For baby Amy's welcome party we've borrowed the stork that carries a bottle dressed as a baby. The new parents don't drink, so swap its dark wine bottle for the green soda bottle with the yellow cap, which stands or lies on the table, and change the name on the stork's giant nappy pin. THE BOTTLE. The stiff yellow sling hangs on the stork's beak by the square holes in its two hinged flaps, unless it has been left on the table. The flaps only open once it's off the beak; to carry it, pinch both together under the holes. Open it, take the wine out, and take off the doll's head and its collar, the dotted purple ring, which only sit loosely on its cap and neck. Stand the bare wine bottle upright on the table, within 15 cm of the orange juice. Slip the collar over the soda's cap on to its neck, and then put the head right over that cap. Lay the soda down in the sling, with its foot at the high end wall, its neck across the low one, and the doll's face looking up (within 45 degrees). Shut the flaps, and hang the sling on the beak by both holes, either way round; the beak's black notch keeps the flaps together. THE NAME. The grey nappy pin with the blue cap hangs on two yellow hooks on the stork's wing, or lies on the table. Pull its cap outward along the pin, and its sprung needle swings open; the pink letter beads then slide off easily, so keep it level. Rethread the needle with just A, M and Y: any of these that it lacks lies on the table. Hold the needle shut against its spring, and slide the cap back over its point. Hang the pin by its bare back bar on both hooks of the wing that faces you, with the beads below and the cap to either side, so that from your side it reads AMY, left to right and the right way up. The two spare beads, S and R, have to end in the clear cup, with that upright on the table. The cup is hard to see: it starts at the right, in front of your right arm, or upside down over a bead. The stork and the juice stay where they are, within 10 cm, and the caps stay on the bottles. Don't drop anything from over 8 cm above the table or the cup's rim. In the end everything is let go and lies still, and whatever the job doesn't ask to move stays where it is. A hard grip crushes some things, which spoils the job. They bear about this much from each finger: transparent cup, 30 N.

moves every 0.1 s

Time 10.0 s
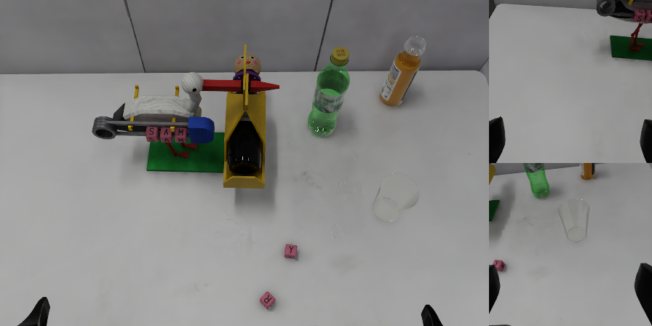C562 R570657275495550587599511499100 L417662278500557582600495503100

R492508505493493500500
R484516511487486500500
R468531518476477498500
R457541523469471495500
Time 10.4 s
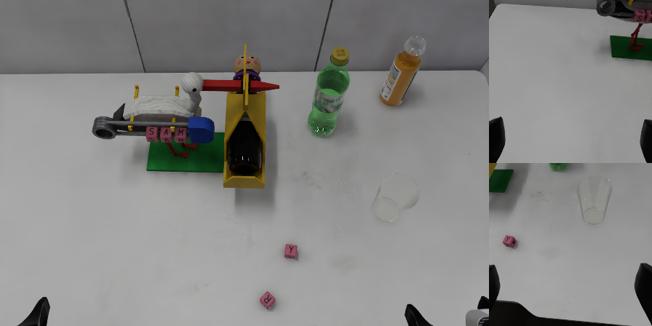C562 R566662277485561578599511510100 L417662278500557582600495503100

R454542522469472494484
R460531516479479494484
R455533515480480492492
R449539516479481488482
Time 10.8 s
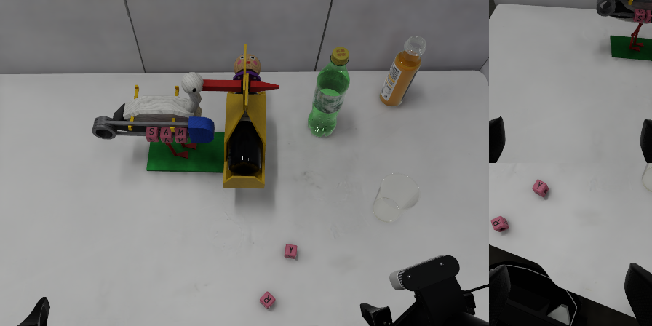C562 R551675282471583547593512536084 L417662278500557582600495503100

R442544517479479485483
R436543515482480485475
R434544514484481485482
R435546512487483485480
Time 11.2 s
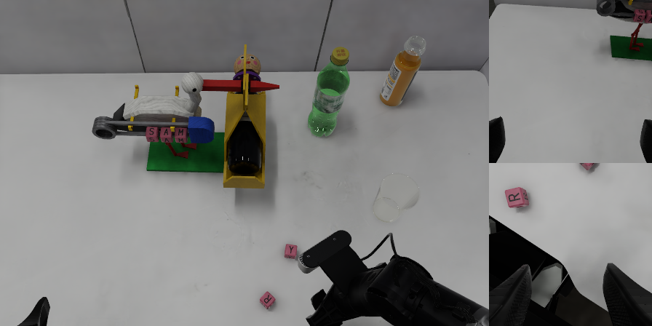C562 R529693287484598514582505557049 L417662278500557582600495503100

R436548511489483485488
R445542509492486488494
R454536507494488490500
R468525505497491493500
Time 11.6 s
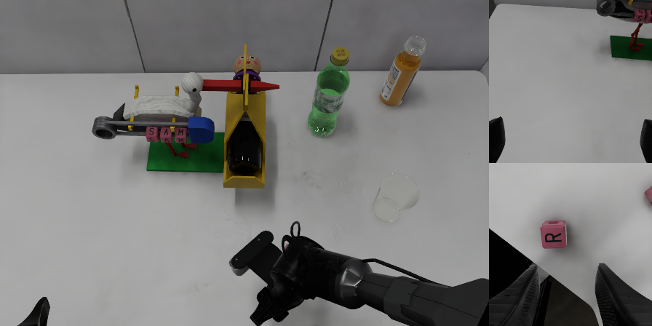C562 R512706289497600502573501568040 L417662278500557582600495503100

R478518504498493495500
R490509503499496497500
R496505502499497498500
R499502501
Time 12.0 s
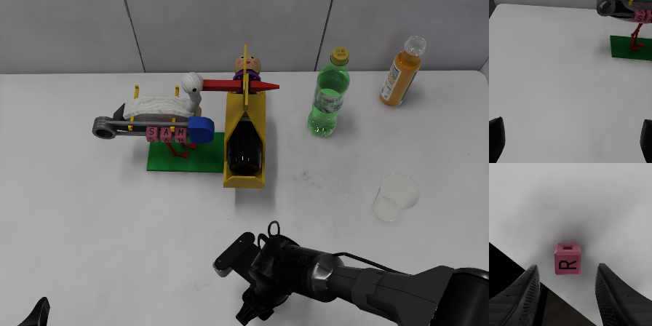C562 R508710290499600501570500571040 L417662278500557582600495503100

hold
hold
hold
hold
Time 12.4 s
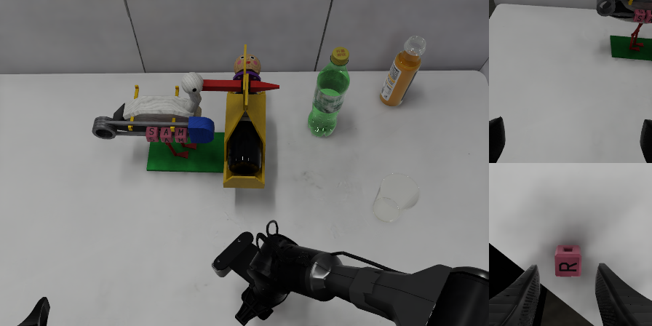C562 R507710290499600501570500572040 L417662278500557582600495503100

hold
hold
hold
hold
R500510500
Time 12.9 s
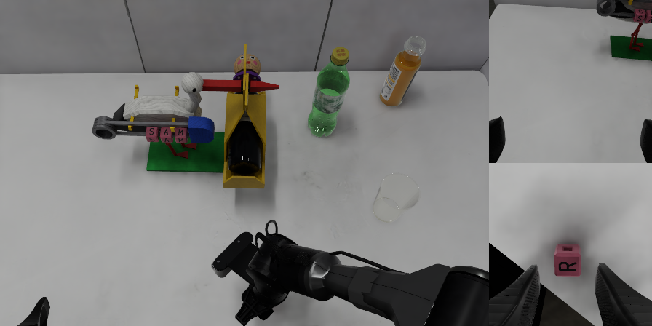C562 R508710290500600500569500572040 L417662278500557582600495503100

R500519500500501499500
R500523499
R500523499501502500500
R500517498
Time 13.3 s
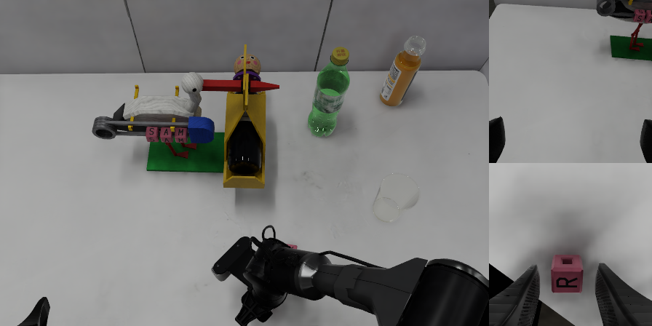C562 R508716290502600500569499572040 L417662278500557582600495503100

R500512499
R500507499
R501505499
R501503498
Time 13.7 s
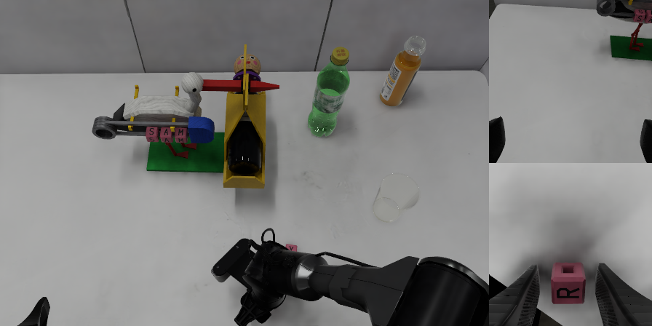C562 R508718290502600500570499572040 L417662278500557582600495503100

R502503498
R502503498500501500470
R502503499500501501470
R501502499500501501483
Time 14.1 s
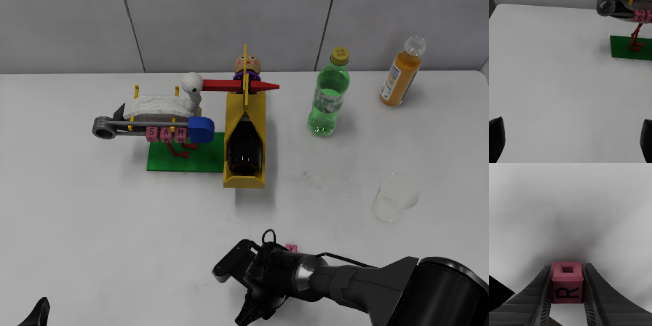C562 R508718290502600500570499572022 L417662278500557582600495503100

R500502499500501500489
R500502499500501500489
R501501499500501500489
R501493500
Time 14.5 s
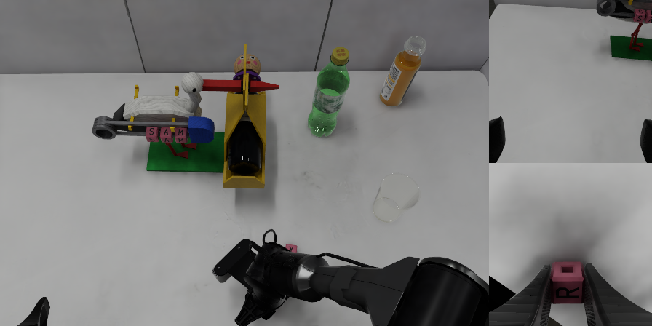C562 R508718290501600500570499571022 L417662278500557582600495503100

R501484500
R516473512
R529463524499500499490
R543460535
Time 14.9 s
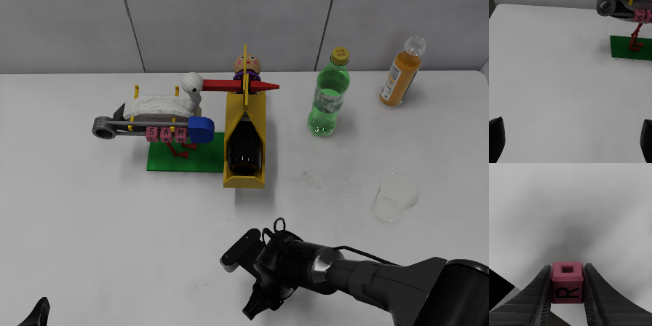C562 R513712294501600501571499570022 L417662278500557582600495503100

R550460540498499498490
R552459542
R552458543500498499490
R554459542502498499490
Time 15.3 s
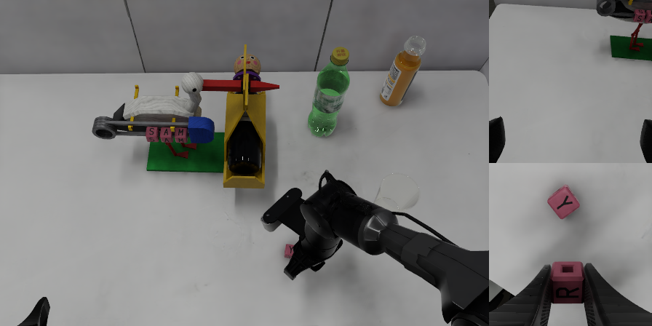C562 R530701308502600499571499570021 L417662278500557582600495503100

R555460542502498500490
R557463542503498500490
R558465542503498500490
R560470541503498500490
